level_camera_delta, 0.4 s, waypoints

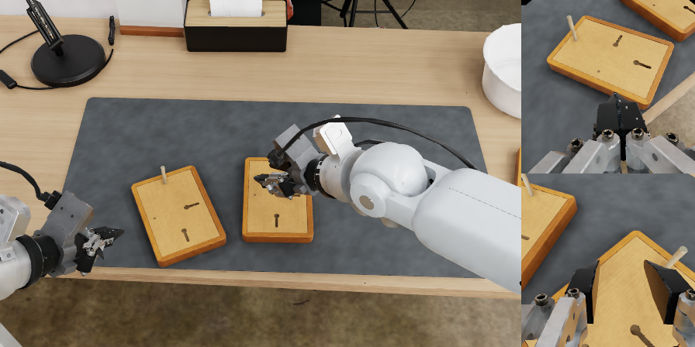R 9 778 599, -54 65 53, 70 1 71, 40. L -215 740 454, 46 64 62, 81 0 -59, 0. Camera 841, 0 79 61, 100 0 0

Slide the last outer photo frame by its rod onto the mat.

R556497498500504499501 L499499500500500500500
